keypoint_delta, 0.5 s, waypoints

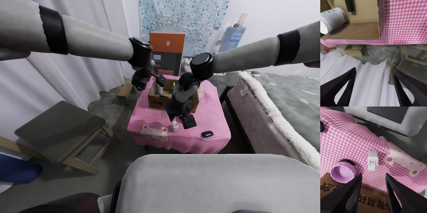R 71 366 276, 1 100 1, -95 1 -30, 44. L -97 281 439, -25 90 36, -32 27 -91, 68. Base. Camera 461, -1 72 70, 100 1 0

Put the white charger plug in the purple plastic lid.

R503555499504501501496501498 L500500500499501496502499504
